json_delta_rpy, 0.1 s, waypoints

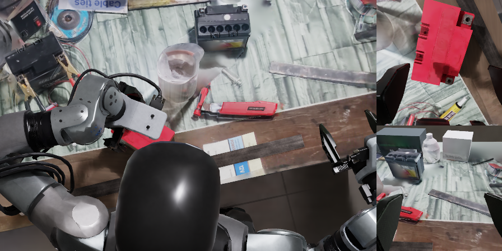R 240 -271 194, 87 40 -27, 40 -91 -6, 82. L 201 113 137, -8 -21 -97, -97 25 2, 82. Camera 25 -14 1002, 22 2 -98, 11 -99 0

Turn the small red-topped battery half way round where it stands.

{"left": {"position": {"x": 0.7, "y": -6.0, "z": -4.0}, "rotation": {"roll": 2.2, "pitch": -1.4, "yaw": -4.7}}}
